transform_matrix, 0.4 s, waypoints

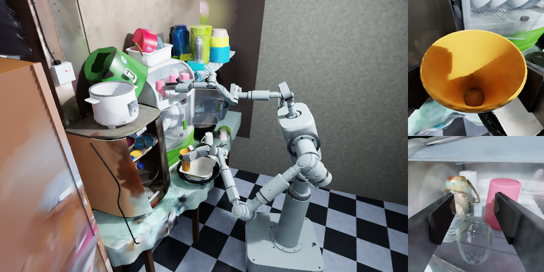R 910 -205 662, 98 -13 -12, -13 -99 0, 52. L 750 48 293, 65 -54 -53, -64 -77 0, 76. Base. Camera 465 1325 1238, 11 -85 -52, -99 -13 0
right matrix: 0.117 -0.130 0.985 0.910 -0.016 -0.992 -0.129 -0.205 0.993 -0.001 -0.119 0.662; gripper: 0.052
left matrix: 0.409 -0.640 0.650 0.750 -0.339 -0.768 -0.543 0.048 0.847 0.002 -0.532 0.293; gripper: 0.076
base: 0.000 0.000 0.000

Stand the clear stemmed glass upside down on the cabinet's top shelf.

right matrix: 0.121 -0.128 0.984 0.910 -0.016 -0.992 -0.127 -0.205 0.993 0.000 -0.122 0.660; gripper: 0.075
left matrix: 0.409 -0.640 0.651 0.750 -0.339 -0.768 -0.543 0.048 0.847 0.001 -0.531 0.293; gripper: 0.072
